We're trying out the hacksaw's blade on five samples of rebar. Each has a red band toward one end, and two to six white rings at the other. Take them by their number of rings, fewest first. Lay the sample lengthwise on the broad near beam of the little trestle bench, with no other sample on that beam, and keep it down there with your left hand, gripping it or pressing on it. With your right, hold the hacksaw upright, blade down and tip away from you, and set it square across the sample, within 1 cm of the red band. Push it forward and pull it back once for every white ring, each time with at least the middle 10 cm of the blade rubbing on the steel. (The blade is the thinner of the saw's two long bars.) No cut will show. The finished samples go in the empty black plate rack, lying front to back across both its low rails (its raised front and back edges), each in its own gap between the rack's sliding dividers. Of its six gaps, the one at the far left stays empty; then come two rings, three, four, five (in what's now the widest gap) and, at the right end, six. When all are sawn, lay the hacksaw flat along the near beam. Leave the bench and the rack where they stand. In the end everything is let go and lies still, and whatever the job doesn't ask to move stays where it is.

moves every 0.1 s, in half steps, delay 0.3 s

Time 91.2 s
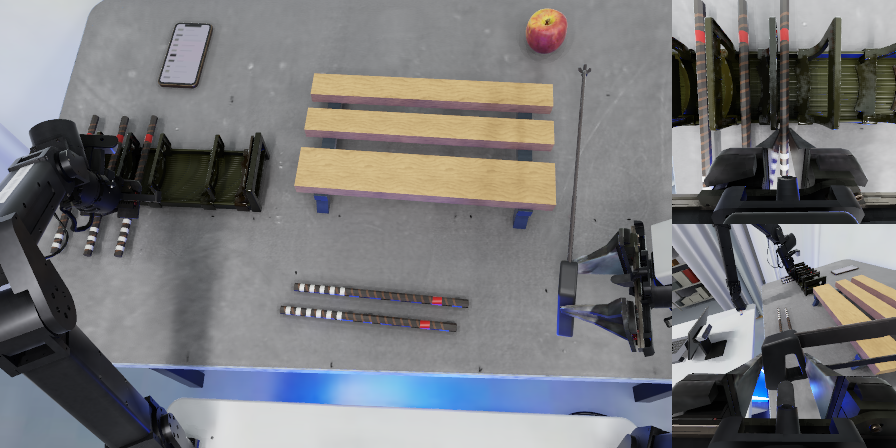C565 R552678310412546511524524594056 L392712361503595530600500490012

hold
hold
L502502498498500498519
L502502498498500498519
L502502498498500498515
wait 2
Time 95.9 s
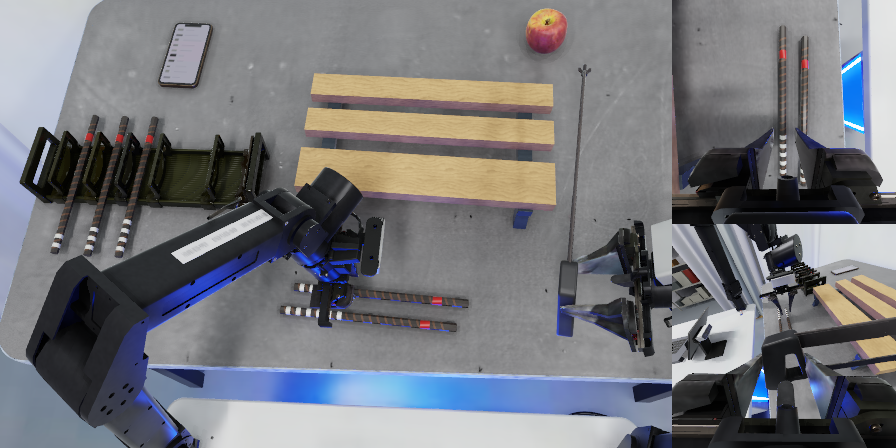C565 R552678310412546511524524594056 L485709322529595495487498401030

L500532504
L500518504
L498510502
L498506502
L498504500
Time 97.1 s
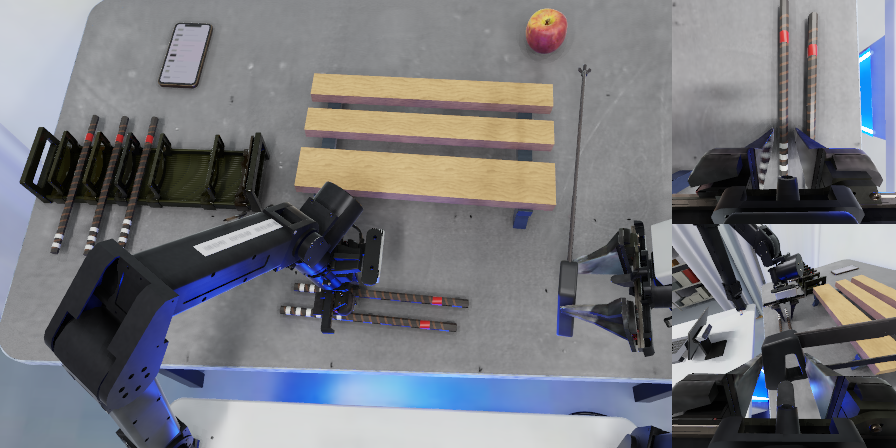C565 R552678310412546511524524594056 L485717322529595495487499401030

L500500500500500500470
L500500500500500500484
L500500500500500500489
L500500500500500500489
L500500500500500500489
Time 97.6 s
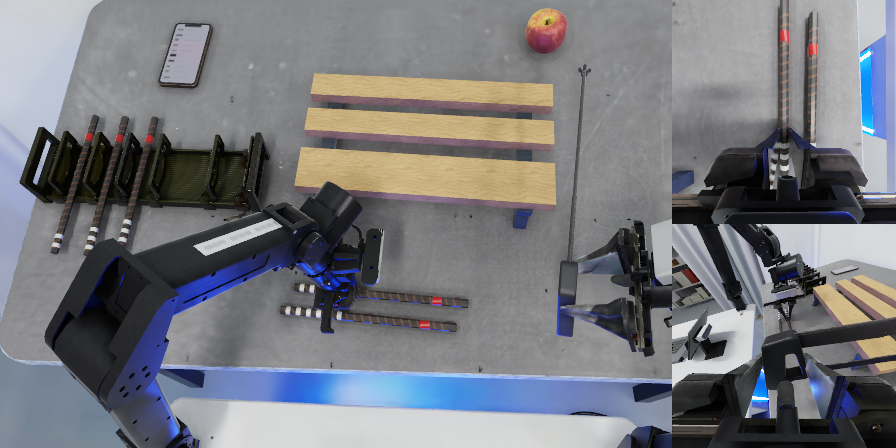C565 R552678310412546511524524594056 L485717322529595495487499401012

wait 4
L500476502
L500452504
L512424541
L528406581
L531406603
L527414597
R480502493498500504490 L531436601
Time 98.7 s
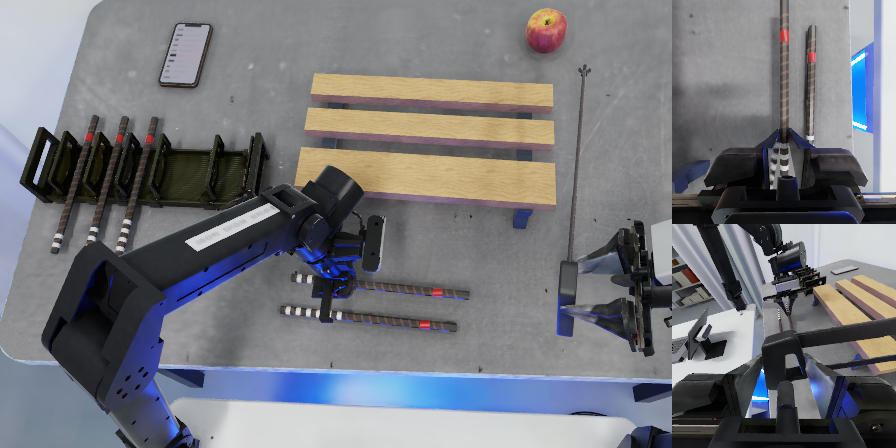C565 R552678310412546511524524594056 L487706330529596496488499401012

R461506488498498508490 L537454604
R429512478497498514490 L535480588496504498490
R408518473495498518490 L528496569496504498490
R398518473495496522490 L518516541496504498490
R397516477495498524490 L511530523
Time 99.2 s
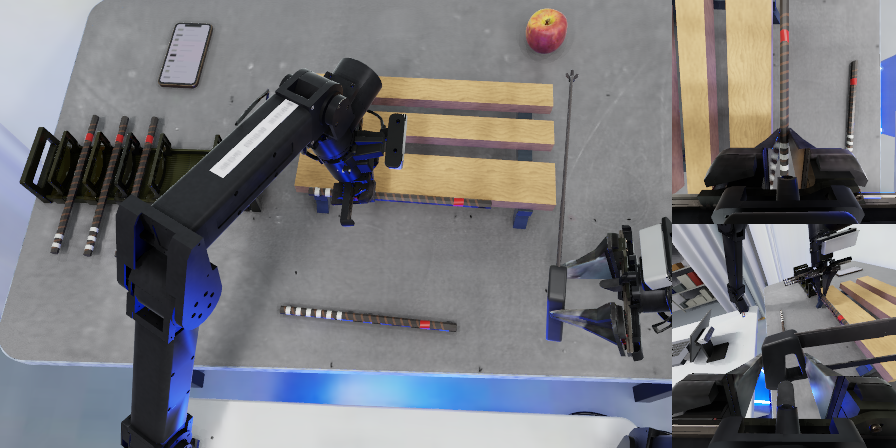C565 R545679308410542508521526594056 L495694358528596497488500401012

R409510487497500522490 L509526510
R424502496499500520490 L510516505500500494490
R444496505503502516490 L506508504
R458492506505502512490 L504504502
R479490513508504508490 L504504502
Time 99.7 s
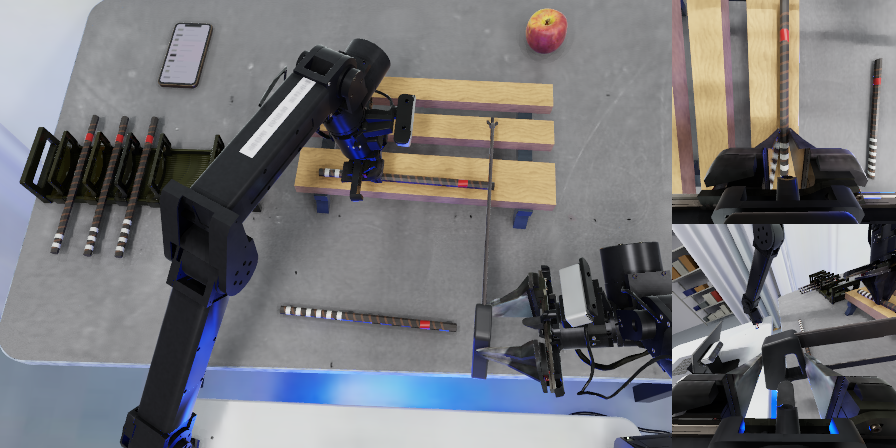C565 R523685299404529502512536593056 L497700364528596494486498401012

R493494516510506501490 L504504502
R499496518510506499490 L504504502
R499498516510506499490 L504504502
R499498514510504497490 L504504502
R501498514512504497490 L504504502
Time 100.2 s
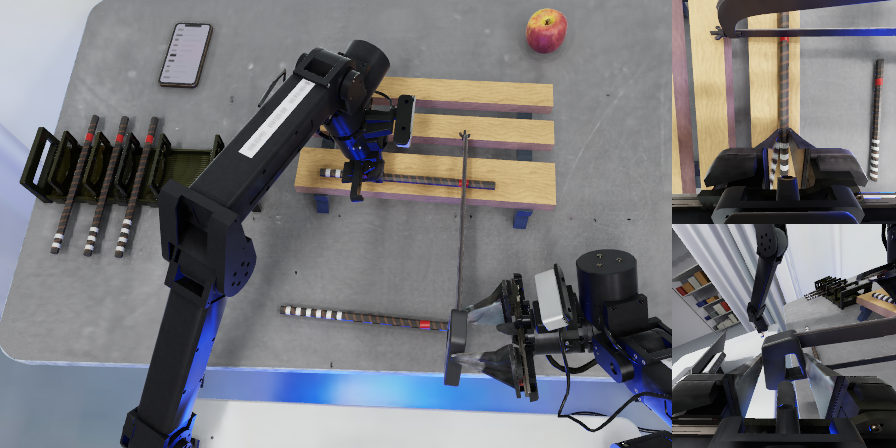C565 R518684297403523500509539592056 L497700364528596494486498401012

R501498512510504497490 L504504502
R499496510508502500490 L504502502
R498496506 L504502502
R500498504 L504502502
L504502502
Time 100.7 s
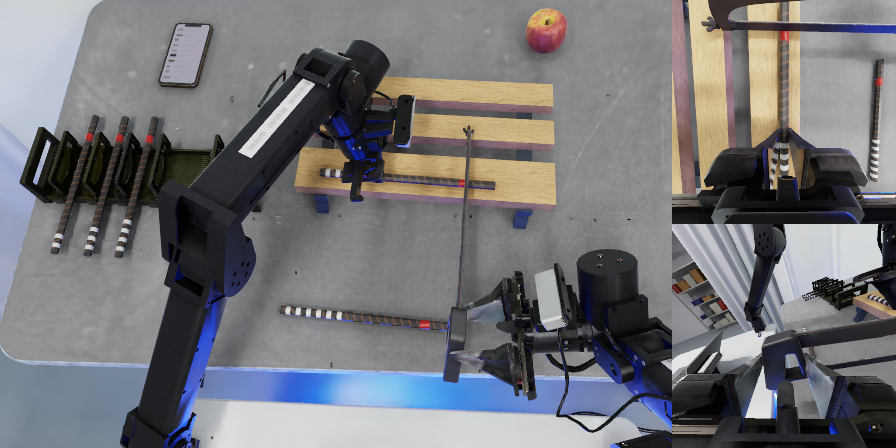C565 R518685299403524503511536593056 L497700364529596494486498401012

L504504502
L504504502
L504502502
L504502502
L504502502
R500510498 L502504500
R502522496 L500504500
R502528496
R500528496
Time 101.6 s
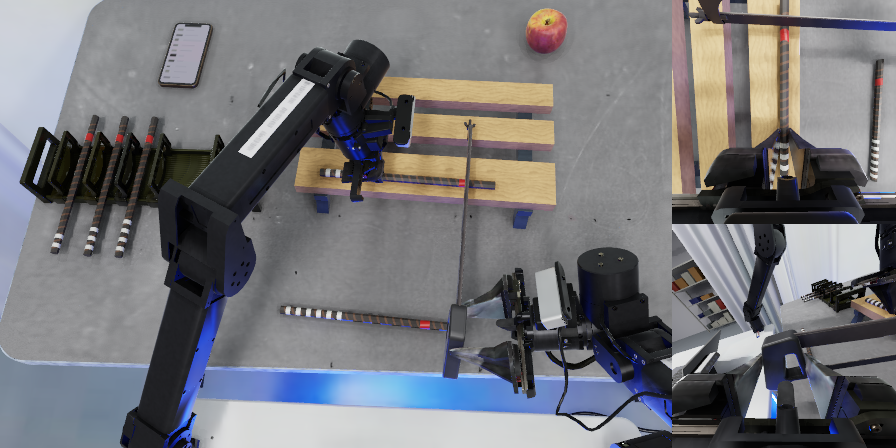C565 R518685299403524503511535593056 L497700364529596494486498401012

R503516512
R505512524
R511506552
R514506575494500500490
R517508593494500500490
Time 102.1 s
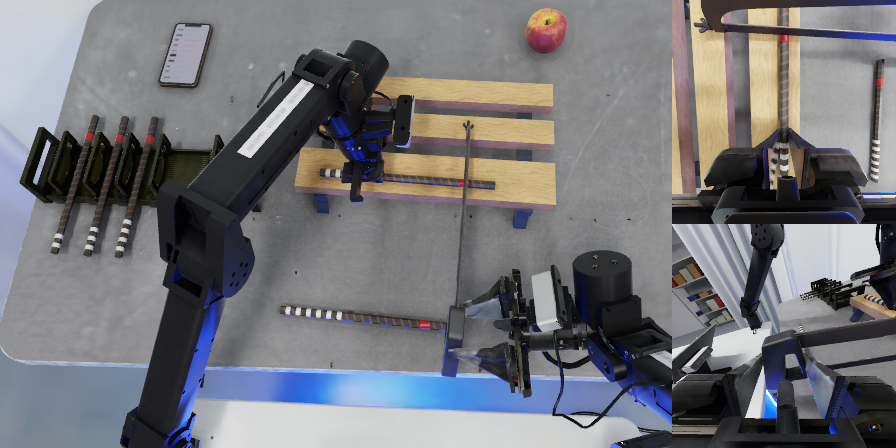C565 R518689302403524503511532594056 L497700364529596495486499401012

R519508599492498500490
R519506593492498500490
R516506583492498500490
R513504555490498501490
R508502534490500501490
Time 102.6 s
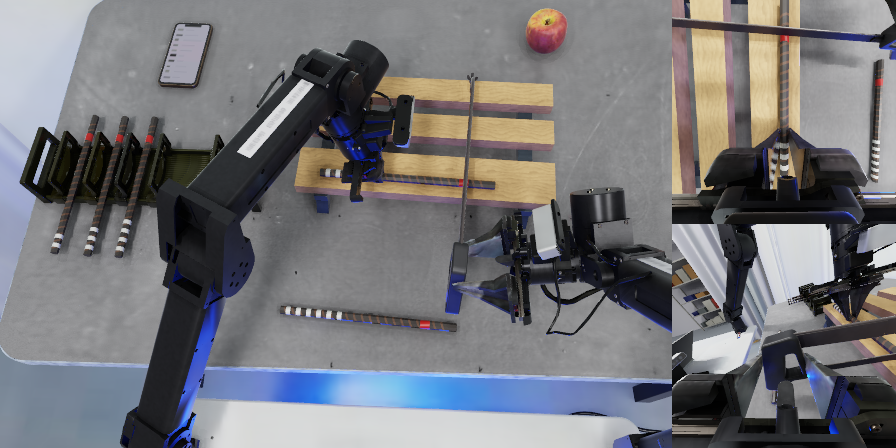C565 R522689328403524505512531594056 L497700364529596495486499401012

R501504486490500501490
R494506454490500501490
R485508405490500501490
R477510371492498500490
R477510357492498502490
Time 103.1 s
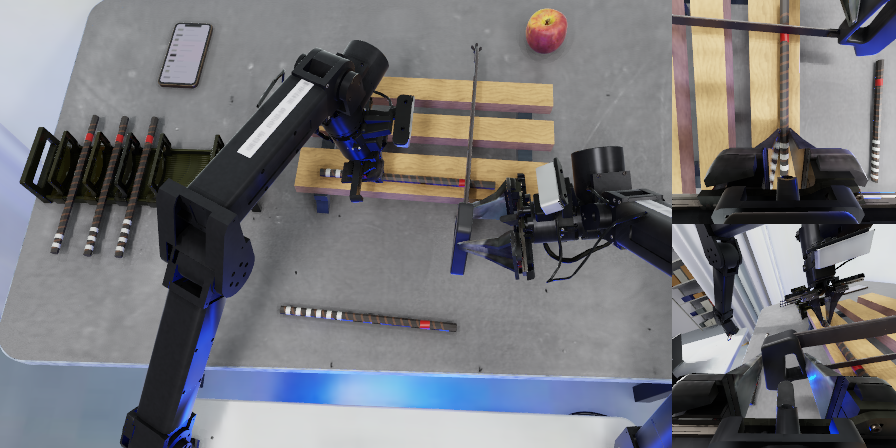C565 R524688334403525504512531594056 L497700364529595495486499401012

R477508361492500502490
R483504395492502500490
R488502429492502500490
R497504482494504500490
R503504516
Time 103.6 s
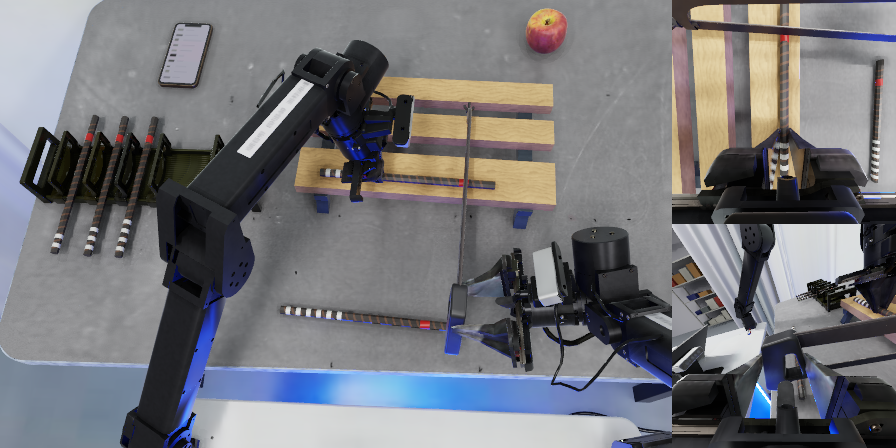C565 R518689303403524502510533594056 L497700364529595495486499401012

R511504558
R514506579
R519508595
R519508599
R517506591494496500490
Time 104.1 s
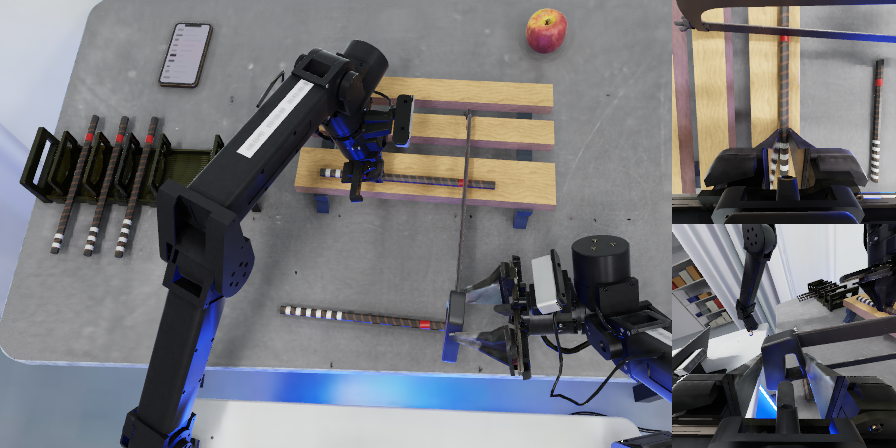C565 R519689311403524505513533594056 L497700364529595495486499401012

R516504583492498500490
R513502555490498501490
R510502534490498501490
R499502486490498501490
R493504450492500500490
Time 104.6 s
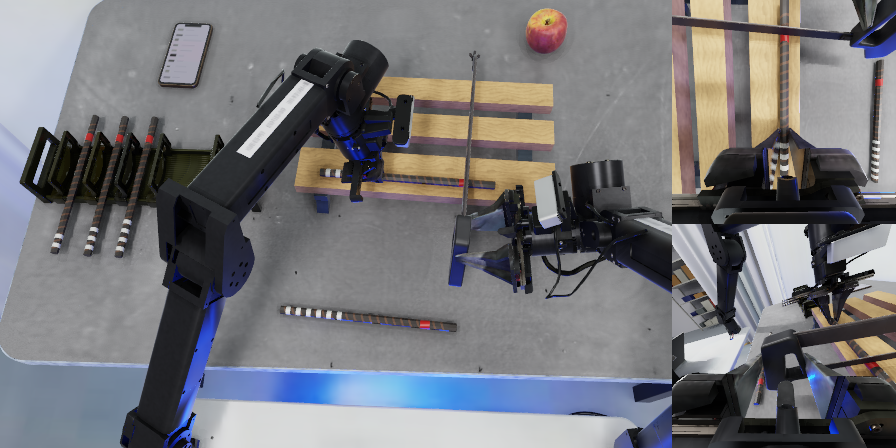C565 R523689335403524504512531594057 L497700364529595495486499401012

R485508403492500502490
R477508373492500502490
R475508361492500502490
R477508363492500502490
R485504397494500500490
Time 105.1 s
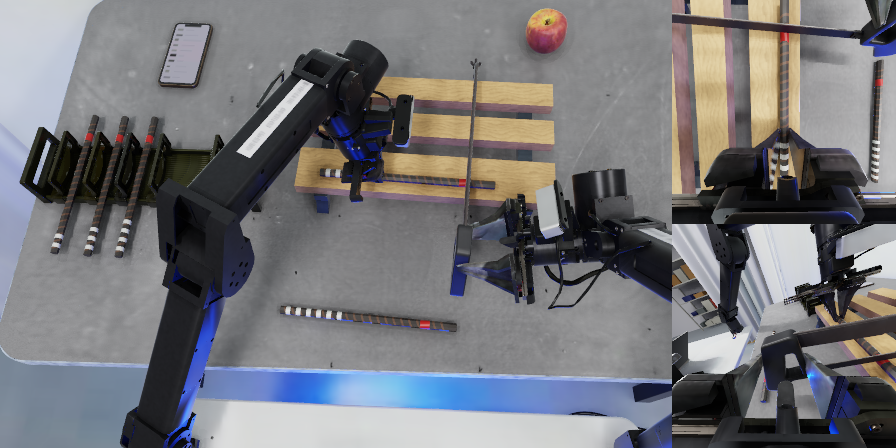C565 R522689322403525504512531594057 L497700364529595495486499401012

R488500429
R497502480
R503504516
R509506558
R514504579
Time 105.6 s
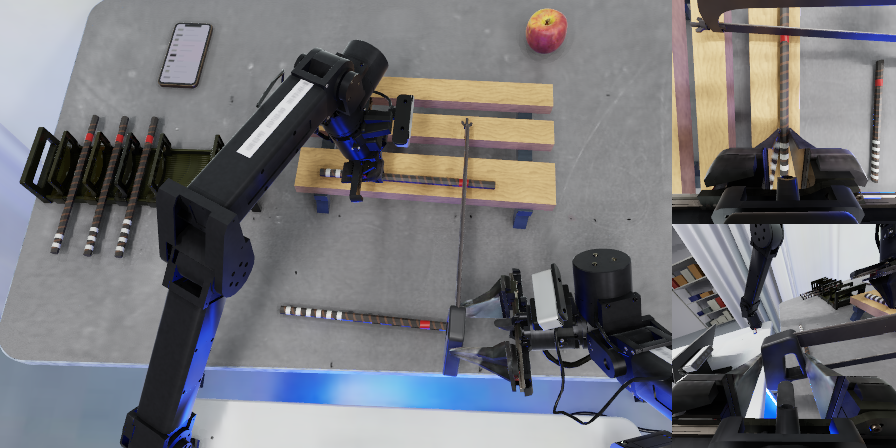C565 R518689300403524502511534594057 L497700364529595495486499401012

R517506595
R519506599
R519504591494498502490
R516504581492498502490
R511500556490498503490
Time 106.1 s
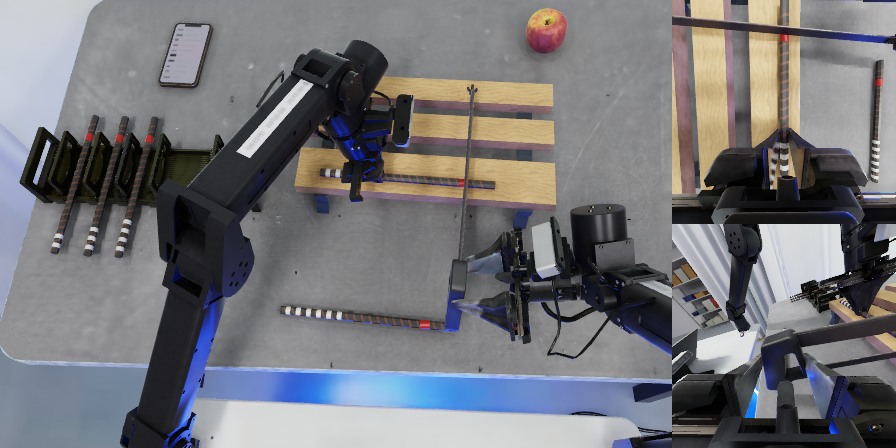C565 R521690322403525504512531594057 L497700364530595495486499401012

R508500534490498501490
R499502486490498501490
R496504452492500500490
R485508403492500502490
R477508373492500502490
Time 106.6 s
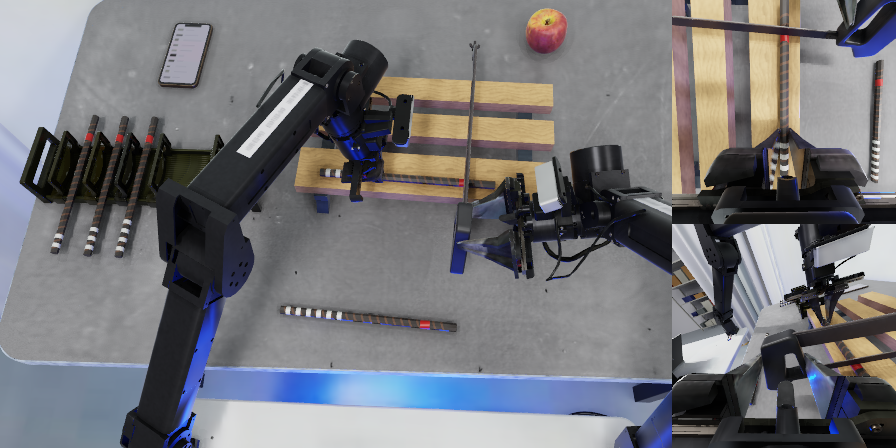C565 R524689337403525504512532594057 L497700364530595495486498401012

R475508359492498502490
R477508363492500502490
R483504395494502500490
R488500429494502500490
R496498468
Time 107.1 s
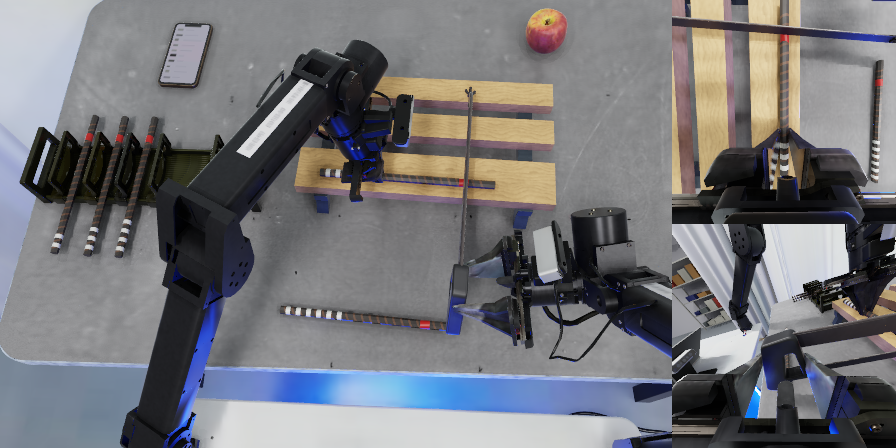C565 R519690308403525503511532594057 L497700364530595495487498401012

R499496488
hold
R500502496
hold
hold
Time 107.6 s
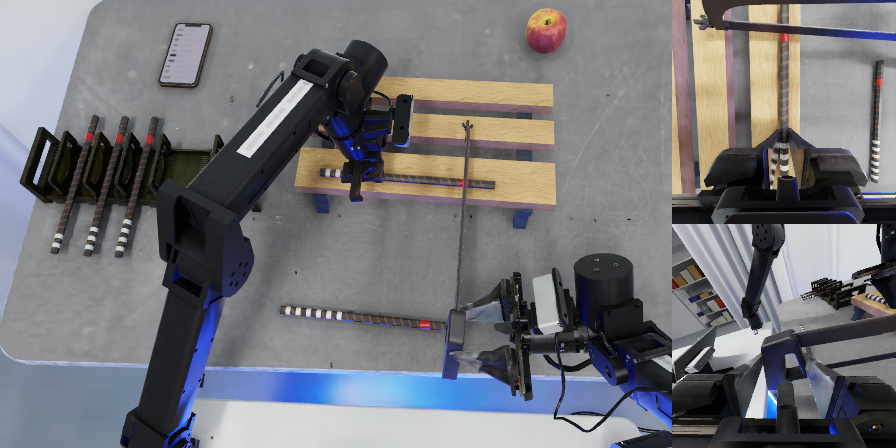C565 R518689299403524503511534593057 L497700364530595494487498401012

hold
hold
R500500498496502500490
R498500500494502498490
R498504500
R500510500
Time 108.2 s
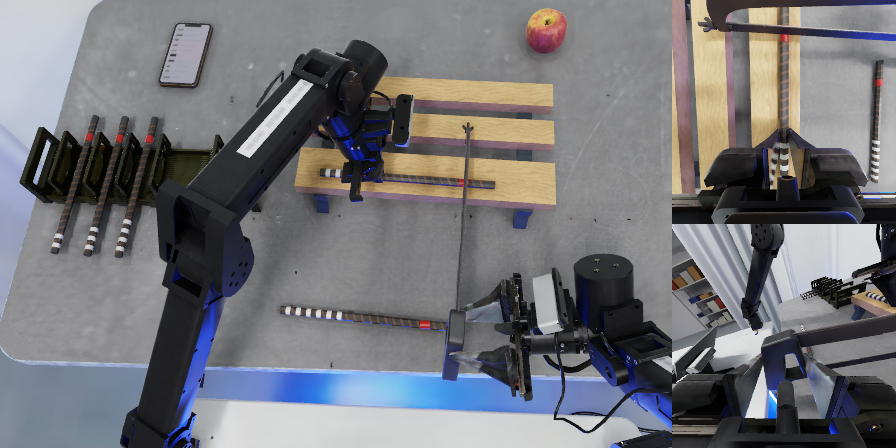C565 R518688299403524503512535593057 L497700364530595494487498401012

R503512514
R505510528
R509506556
R514506577494500500490
R519508597494500500490
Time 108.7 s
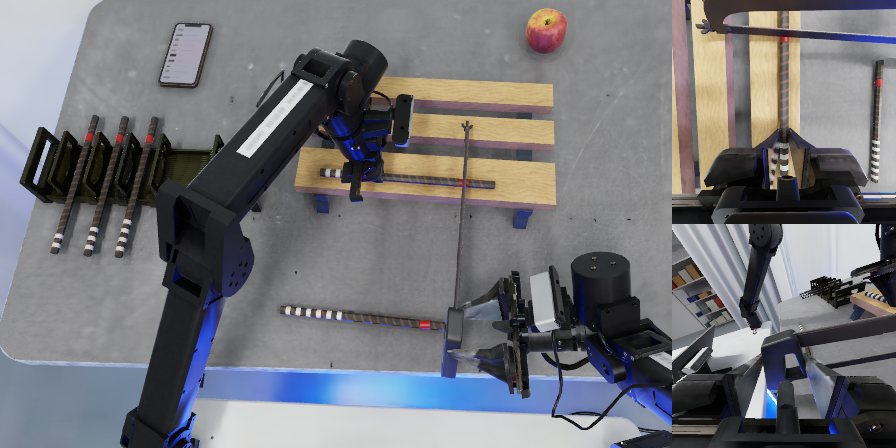C565 R518689302403525504512533594057 L497700364530595494487498401012

R521510603492500500490
R521508597490500499490
R519508587490500499490
R515508559488502499490
R512506537488502499490
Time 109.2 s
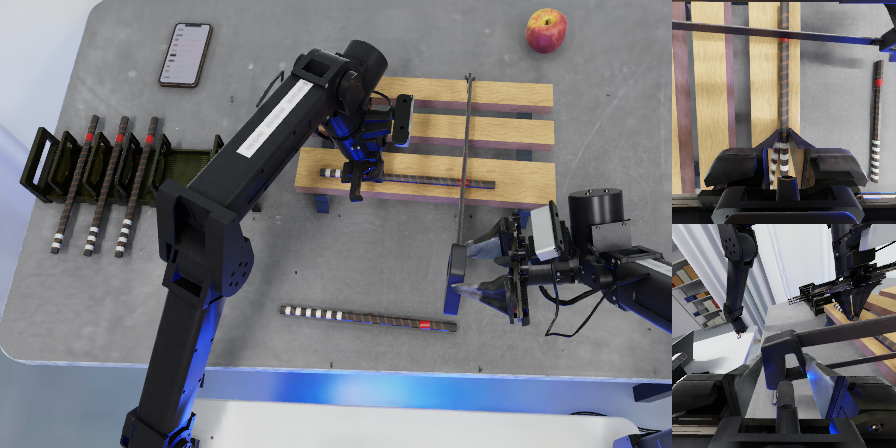C565 R521689327403524504511531594057 L497700364530595494487498401012

R504508494488502497490
R498512458490502497490
R489514408490502499490
R481514373490500501490
R477512359488500501490
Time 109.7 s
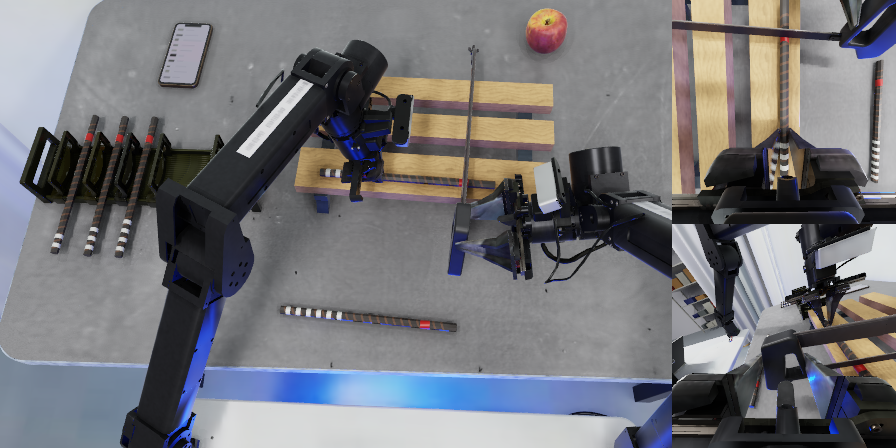C565 R523688334403524504512532594056 L497700364530595494487498401012

R479512363488502499490
R485508397488502499490
R490504428490502501490
R499506480490504499490
R503506514490502499490
